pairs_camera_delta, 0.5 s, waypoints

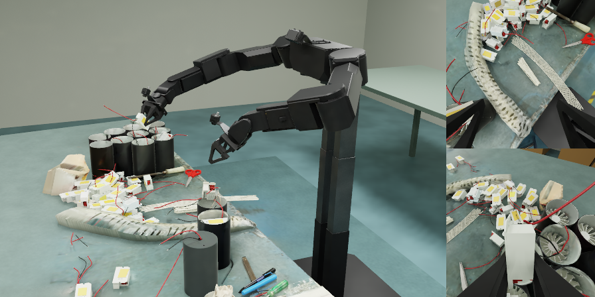R -323 -105 2136, -48 76 -43, -81 -21 55, 25. L -15 23 1741, -58 63 52, 42 -31 85, 99. Camera 866, 0 -94 -34

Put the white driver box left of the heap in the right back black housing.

R: position x=-2 y=+15 z=+16 rotation rx=+0.0 ry=-0.7 rz=-0.2 grip=-11 | L: position x=+0 y=+1 z=-1 rotation rx=+0.0 ry=-0.1 rz=-0.1 grip=+1
